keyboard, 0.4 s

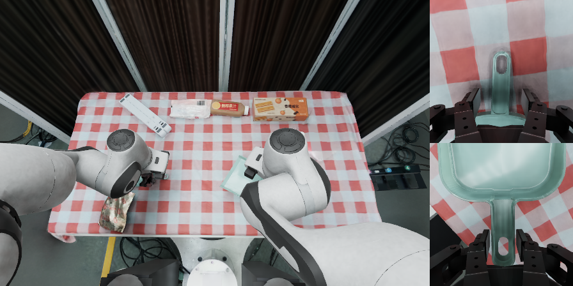R 182 753 149, 13 99 -11, 54 3 84, 31. L -241 865 236, 0 100 0, -15 0 -99, 48. Camera 886, -1 92 39, 100 1 0

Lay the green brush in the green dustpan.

R> a70 f54 s26 i3 q1 j5 x31 L> x40
